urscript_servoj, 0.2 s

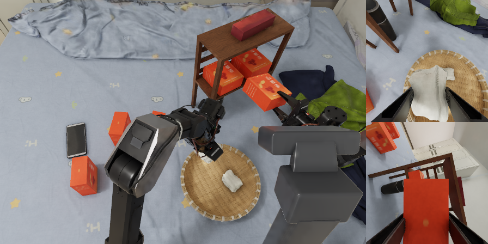R joints 20 105 -38 -79 10 -84, 459 -151 267, 87 48 -9, 18 -15 97, 49. L joints -38 106 -83 33 1 17, 330 74 170, 13 -33 -93, -78 -61 11, 44. Camera 0 194 876, 53 -4 -85, -4 -100 2
servoj([0.3473, 1.8266, -0.6699, -1.3720, 0.1748, -1.4694]) # right
rq_move(123) # right
servoj([-0.6608, 1.8559, -1.4461, 0.5784, 0.0097, 0.2960]) # left
rq_move(136) # left

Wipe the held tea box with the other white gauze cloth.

servoj([0.2526, 1.8631, -0.7258, -1.3774, 0.2572, -1.5317]) # right
rq_move(242) # right
servoj([-0.7081, 1.9228, -1.4790, 0.6220, 0.0937, 0.2653]) # left
rq_move(255) # left
